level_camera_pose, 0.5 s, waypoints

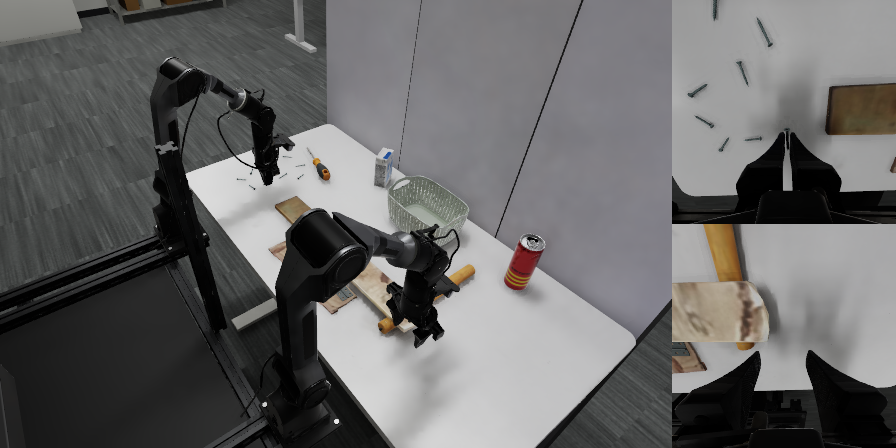R 157 764 523, -1 100 -1, 57 0 -82, 56. L -201 784 1070, -1 100 -1, 54 0 -84, 5. Camera 840, 0 67 74, 100 -1 0
R539691381499600499557500418056 L450696517499600499554500416005

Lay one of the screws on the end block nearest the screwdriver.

R539692381499600499557500418056 L450694518499600500554501416000
